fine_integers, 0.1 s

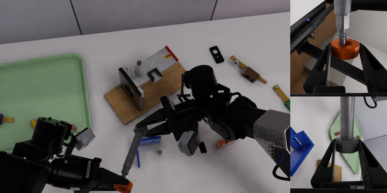R 295 19 121, -17 97 -19, 46 25 85, 30. L 157 90 179, -26 -87 -41, 12 -45 88, 38. Camera 71 47 912, 36 -5 -93, -14 -99 0
29504,1944,12067,-3681,-21040,-16617,3008,15692,8961,17917,20080,-398,-3466,3800

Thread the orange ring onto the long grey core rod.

28740,2450,12605,-3215,-20910,-16650,0,16834,8562,17462,20191,-349,-3295,3354
